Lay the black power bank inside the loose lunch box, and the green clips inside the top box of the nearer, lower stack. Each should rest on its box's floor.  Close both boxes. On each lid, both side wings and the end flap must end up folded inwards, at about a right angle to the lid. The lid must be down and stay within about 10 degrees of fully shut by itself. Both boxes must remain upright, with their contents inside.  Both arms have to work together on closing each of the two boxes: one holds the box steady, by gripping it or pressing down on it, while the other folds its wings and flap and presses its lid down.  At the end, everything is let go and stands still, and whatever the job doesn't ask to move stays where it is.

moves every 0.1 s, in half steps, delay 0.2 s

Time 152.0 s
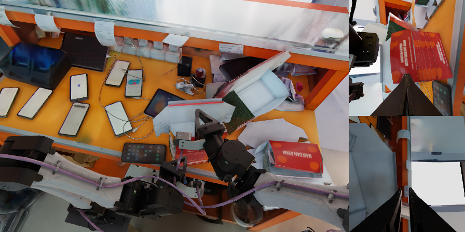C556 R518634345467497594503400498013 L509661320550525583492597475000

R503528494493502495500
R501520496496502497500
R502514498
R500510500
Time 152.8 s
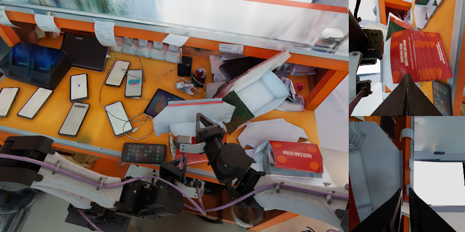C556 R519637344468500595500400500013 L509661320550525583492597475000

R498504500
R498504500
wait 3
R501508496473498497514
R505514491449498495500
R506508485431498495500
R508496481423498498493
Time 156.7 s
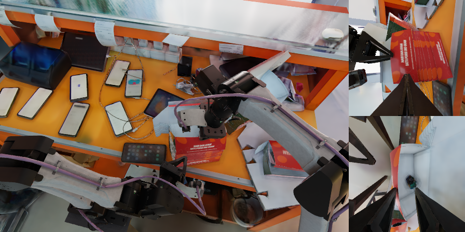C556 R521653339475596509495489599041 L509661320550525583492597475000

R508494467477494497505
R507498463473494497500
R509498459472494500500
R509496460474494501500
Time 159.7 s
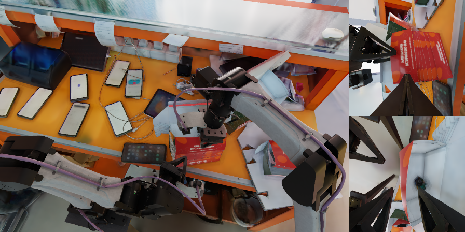C556 R522658334477597492492506599050 L509661320550525583492597475000

R500506500
R500500500506500503500
R498490500506500503500
R498486500506500503500
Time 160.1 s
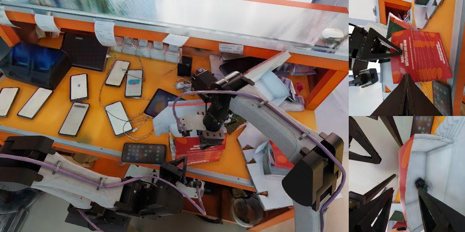C556 R522661334477597491491507599050 L509661320550525583492597475000

R500484500506500503500
R500484498506500503500
R500484500506500503500
R500484498506500503500
R500484498506500503500
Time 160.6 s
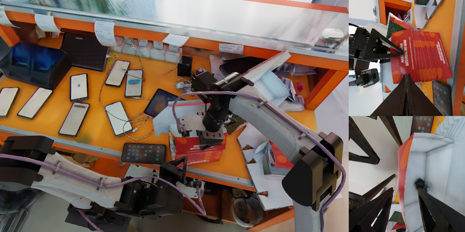C556 R522661334477597492491506599050 L509661320550525583492597475000

R500488498
R500494500
hold
R502506500
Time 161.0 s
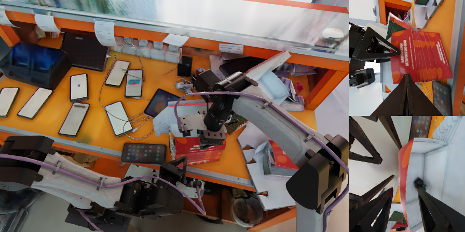C556 R522659334475597495491503600050 L509661320550525583492597475000

R502504500
hold
hold
hold
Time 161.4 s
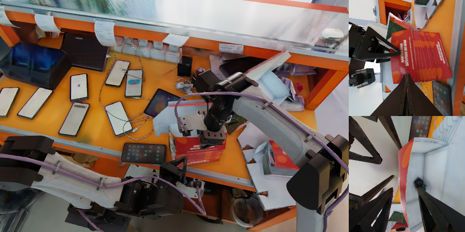C556 R522659334475597494491504600050 L509661320550525583492597475000

R500502498500500498495
R501502496500500498495
R501500494500500498490
R503498494500500498490
R503496492500500500490
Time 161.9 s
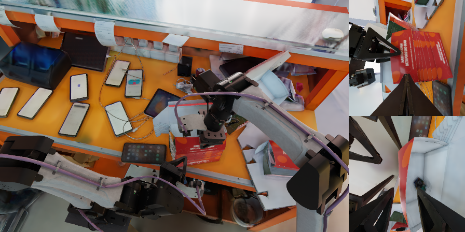C556 R522660334475597494491504600042 L509661320550525583492597475000

R503494490500500500490
R501494490500500500490
R499492494502500500490
R499494494500500500490
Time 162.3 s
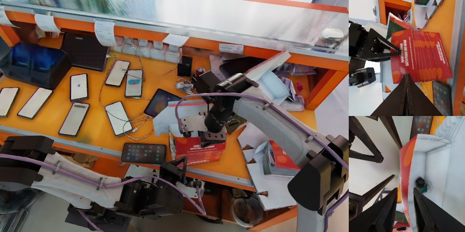C556 R523659333476597494491504600027 L509661320550525583492597475000

R499496494500500500490
R499496496500500500490
R499496496500500500492
R499496496500502500494
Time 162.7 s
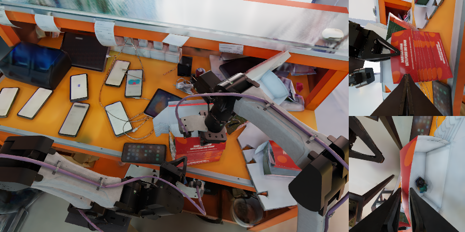C556 R522659333476597494491504600012 L509661320550525583492597475000

R499496494500500500495
R499496496500500500495
hold
hold
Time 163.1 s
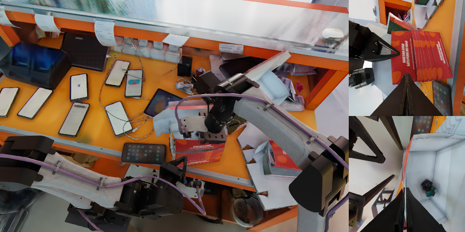C556 R522659332476597494491504600002 L509661320550525583492597475000

hold
R500500500500500500505
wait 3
R500504500508500501500
R500506498516500502500
R500510498520500501500
R494508503525500503500
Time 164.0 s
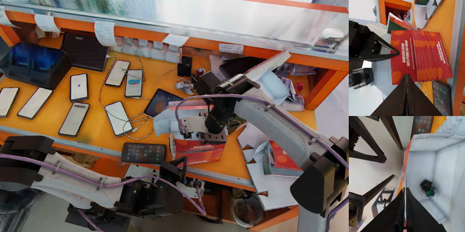C556 R523660331476597495491502600002 L509661320550525583492597475000

R495514505523502503500
R493516507521502503500
R493518507516502502500
R493520509512500502500
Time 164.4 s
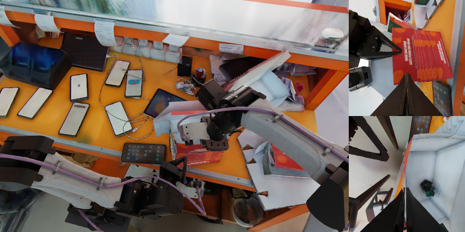C556 R524661330475597506491492599002 L509661320550525583492597475000

R493520509510500503500
R495520507510500503500
R495518505510500503500
R492516503510500503500
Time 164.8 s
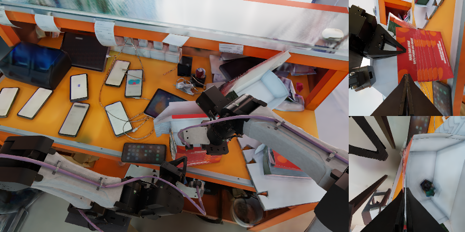C556 R524664329475596510491488599002 L509661320550525583492597475000

R493516505508500501500
R493522505
R495524505
R495524505
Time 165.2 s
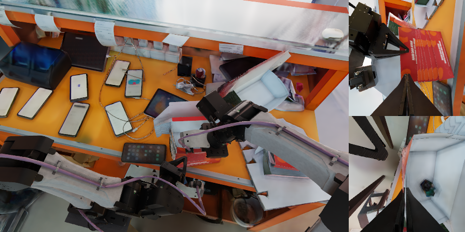C556 R523665329474596514491484598002 L509661320550525583492597475000

R495524505
R497524504
R496520503
R496514503
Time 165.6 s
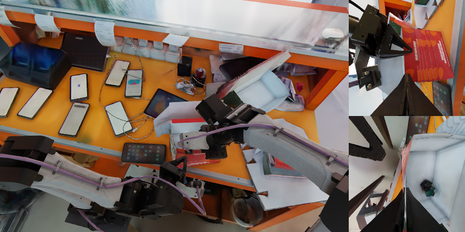C556 R523668329474596514491483598002 L509661320550525583492597475000

R496510503
R496510503
R496510503
R496510503
R496510503
R498510502
R498508502
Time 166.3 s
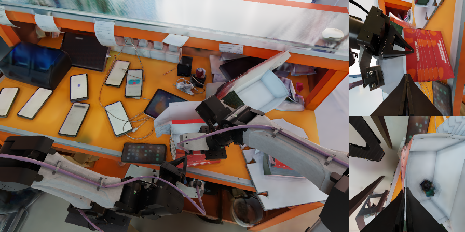C556 R523669329474595515491483598002 L509661320550525583492597475000

R498508502
R498508502
R498506502
R498506502
R498506502
R498506502
R498506502
R500500500
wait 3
R499500496500502500500 L495498493
R499500494500504500500 L490496487
R499498492500506500500 L488494483
R498498488500506500500 L482492486
